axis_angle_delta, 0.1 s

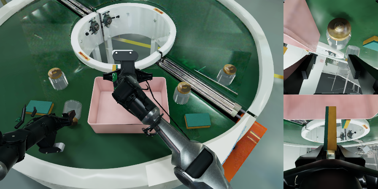R 520 41 209, 84 3 -55, -2 100 3, 14. L 386 282 113, 77 -21 -60, 2 95 -30, 71. Camera 16 5 756, 58 -2 -81, -1 -100 2

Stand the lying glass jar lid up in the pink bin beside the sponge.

right position: -0.5 -0.3 0.6; rotation: -0.56 -0.30 -0.78 1.7; gripper: 1.0
left position: 0.0 0.0 0.0
